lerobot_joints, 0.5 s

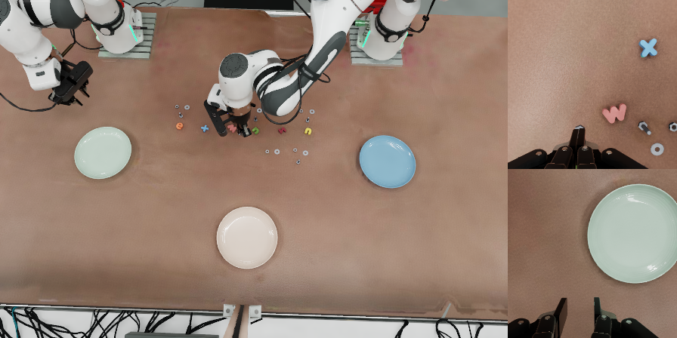R joints 6 -23 -7 -160 -5 139 -59, 361 -530 174, 0 1 -100, 88 -47 0, 32. L joints -36 41 -20 -95 19 132 -2, 410 -23 65, 2 -1 -100, -89 -46 -1, 4. Camera 870 25 1033, -31 0 -95, -2 100 1
{"right_j1.pos": 6.1, "right_j2.pos": -23.2, "right_j3.pos": -7.2, "right_j4.pos": -160.5, "right_j5.pos": -4.5, "right_j6.pos": 138.6, "right_j7.pos": -59.4, "right_grip.pos": 36, "left_j1.pos": -35.8, "left_j2.pos": 41.0, "left_j3.pos": -19.6, "left_j4.pos": -94.8, "left_j5.pos": 18.7, "left_j6.pos": 132.4, "left_j7.pos": -2.5, "left_grip.pos": 4}

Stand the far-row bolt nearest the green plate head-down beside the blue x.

{"right_j1.pos": 6.1, "right_j2.pos": -23.2, "right_j3.pos": -7.2, "right_j4.pos": -160.5, "right_j5.pos": -4.5, "right_j6.pos": 138.6, "right_j7.pos": -59.4, "right_grip.pos": 36, "left_j1.pos": -44.3, "left_j2.pos": 48.8, "left_j3.pos": -19.6, "left_j4.pos": -80.4, "left_j5.pos": 18.6, "left_j6.pos": 124.7, "left_j7.pos": -7.4, "left_grip.pos": 0}
